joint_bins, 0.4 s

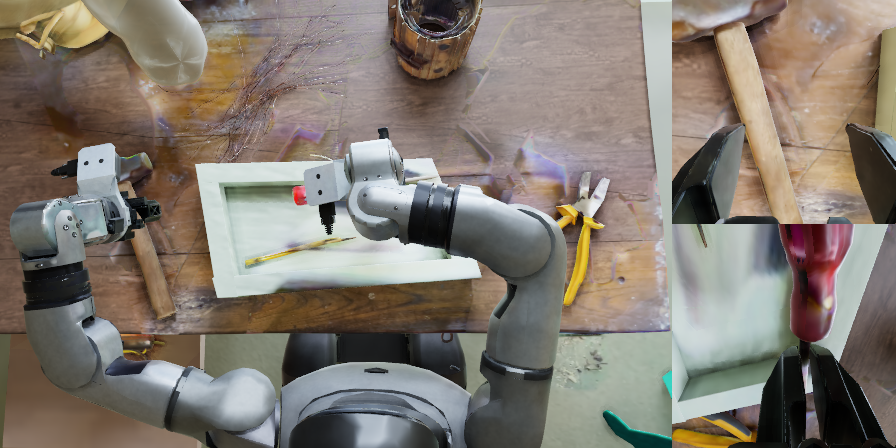R joints -114 -27 85 4 32 72 67, 289 -15 119, 9 -8 -99, 99 15 7, 5. L joints -65 90 -41 26 -101 90 12, 249 336 97, 21 2 -98, 13 -99 1, 56. Camera 145 -1 858, 12 6 -99, 2 -100 -6

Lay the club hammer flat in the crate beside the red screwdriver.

123 150 129 144 128 138 129 0 100 119 92 156 146 124 110 177
